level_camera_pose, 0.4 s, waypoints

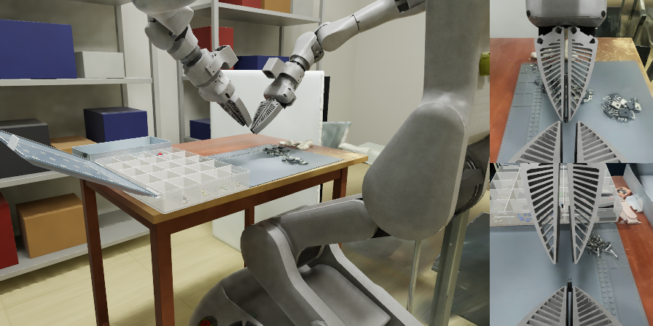R 33 171 1047, -52 72 -46, -65 0 76, 3. L 1 144 1013, 53 71 47, 66 0 -75, 15. Camera 260, 0 26 97, 100 -1 0
R508543512448572454435500576003 L500536503553571547566500425015

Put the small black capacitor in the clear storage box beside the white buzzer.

R508542511447570453434500575000 L500536504553571547567500425016
